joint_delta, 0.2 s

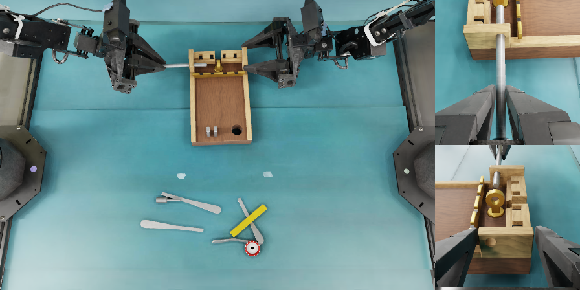R joints -54 35 33 -61 -70 21, 258 -64 51, -5 99 -14, 100 5 -1, 45. L joints 52 13 45 -102 41 141, 237 130 52, 3 -82 -56, -100 -4 0, 7. Camera -134 -1 685, 28 1 -96, 1 -100 0

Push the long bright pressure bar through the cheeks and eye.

R500500500500500500455 L488504490498492493493
